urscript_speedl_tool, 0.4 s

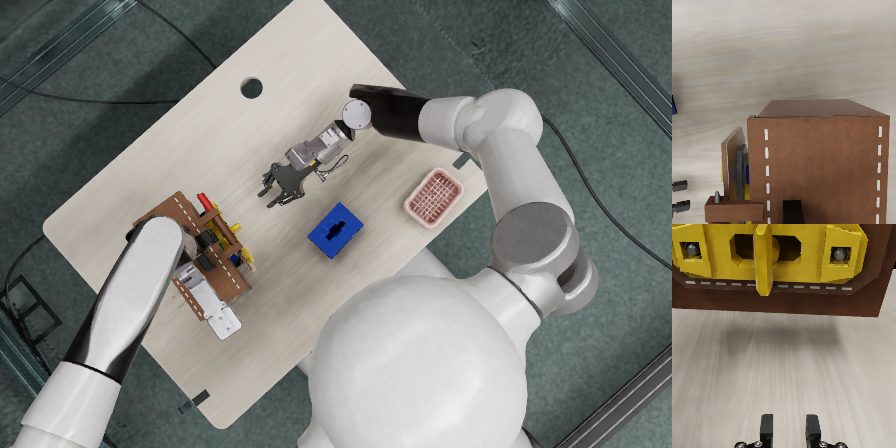R -140 1358 141, -74 28 -61, -63 0 77, 23. L -247 1167 23, 0 100 -1, -81 0 -59, 16. Camera 1421, 0 100 6, 100 0 0

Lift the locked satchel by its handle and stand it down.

speedl(in_tool([0.000, 0.000, 0.000, 0.00, 0.00, 0.00]), a=5) # right
rq_move(171) # right
speedl(in_tool([-0.001, 0.000, 0.076, 0.00, 0.00, 0.00]), a=5) # left
rq_move(255) # left
